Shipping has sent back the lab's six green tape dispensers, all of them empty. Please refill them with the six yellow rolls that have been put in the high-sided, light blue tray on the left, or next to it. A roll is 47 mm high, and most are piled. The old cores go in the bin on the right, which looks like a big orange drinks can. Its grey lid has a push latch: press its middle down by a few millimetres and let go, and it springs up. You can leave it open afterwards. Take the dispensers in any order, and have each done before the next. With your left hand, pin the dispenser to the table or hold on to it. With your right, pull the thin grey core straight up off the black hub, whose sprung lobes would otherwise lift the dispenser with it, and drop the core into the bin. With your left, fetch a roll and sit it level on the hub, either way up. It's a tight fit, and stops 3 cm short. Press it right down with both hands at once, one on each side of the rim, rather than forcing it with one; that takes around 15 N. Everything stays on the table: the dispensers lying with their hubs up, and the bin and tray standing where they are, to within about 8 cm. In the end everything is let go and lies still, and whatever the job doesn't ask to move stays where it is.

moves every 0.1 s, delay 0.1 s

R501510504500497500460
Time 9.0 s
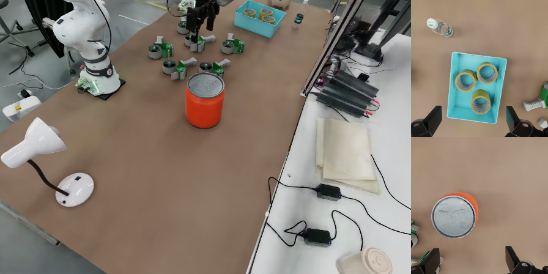C554 R504601419498600499448498414088e401550472 L636607658499600501460500408089e530555705

R503519507500494500460
R505529511500492499460
R504530511500491499460
R503531512500490499460
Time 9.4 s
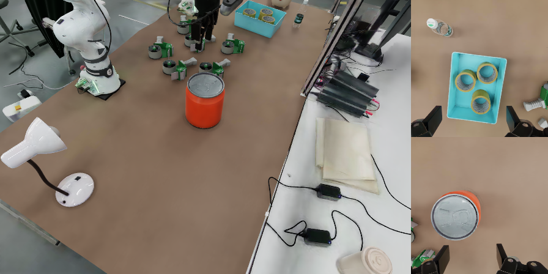C554 R505610422498600499457498410062e400550473 L636607658499600501460500408089e530555705

R504531512501490500460
R504531512501491500460
R504531511500491499461
R505531512500491499470
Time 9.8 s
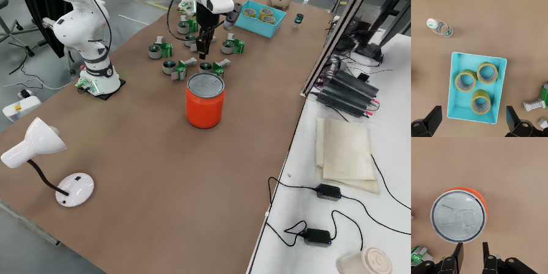C554 R507623427498600499470499405026e399549475 L636607658499600501460500408089e530555705

R504531513500491499479
R505529512500490499488
R505530511500490499500
R504529510501492500500
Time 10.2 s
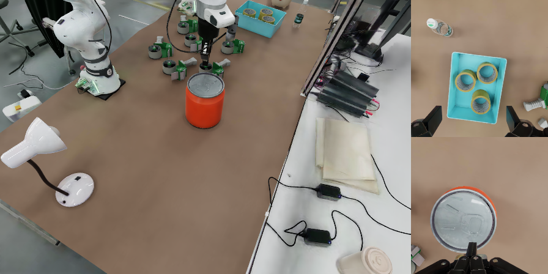C554 R509636432499600499484499401000e399550475 L636607658499600501460500408089e530555705

R504526509501493499500
R503514505500495499500
R502511505500496499500
R502511505500496500500
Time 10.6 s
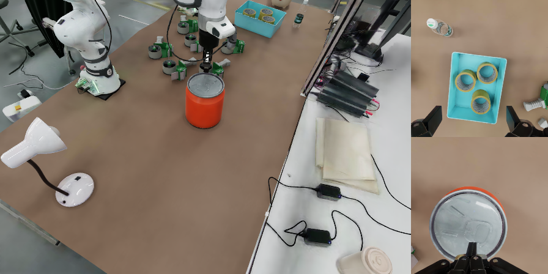C554 R510645435500600500494500400000e401550475 L636607658499600501460500408089e530555705

R502514505500496500500
R503512505500497500500
R502507503500498500500
R501506503500498500500
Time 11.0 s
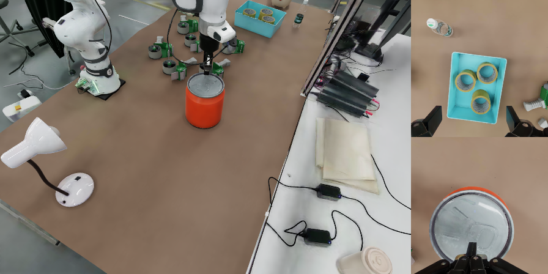C554 R511650437499600500498500400000e402550475 L636607658499600501460500408089e530555705

R502507502500498499500
R502507503500498499500
R501507503500498500500
R501506503500498500500
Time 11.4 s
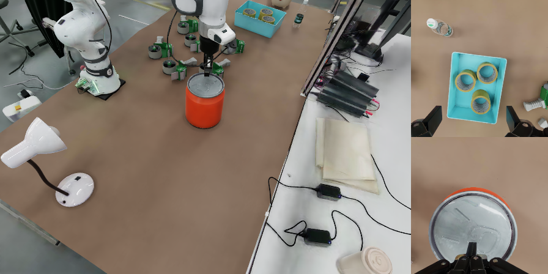C554 R511653438500600500501500400000e403550475 L636607658499600501460500408089e530555705

R502503501
hold
hold
hold
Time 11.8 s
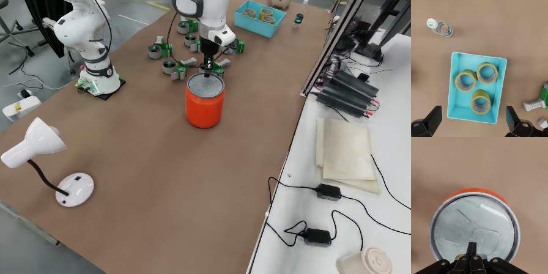C554 R511654438500600500502500400000e403551475 L636607658499600501460500408089e530555705

R500506500 L494505493500500500460
R499512500 L488510486499499500460
R500518500 L483515478498499500460
R500518500 L481516478498499500460
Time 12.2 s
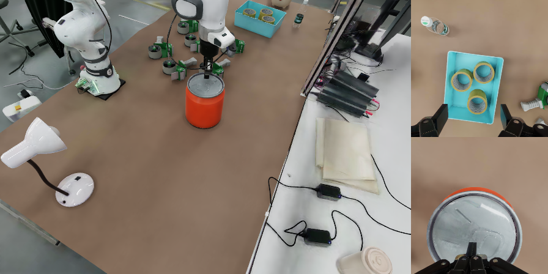C554 R511657438500600500502500400000e404551475 L633609654499600500461500408070e529554705

R500513500 L481517478499499500460
R500510500 L481517477499499500460
R500507500 L481517477498498500460
R500507500 L481517478498498500465
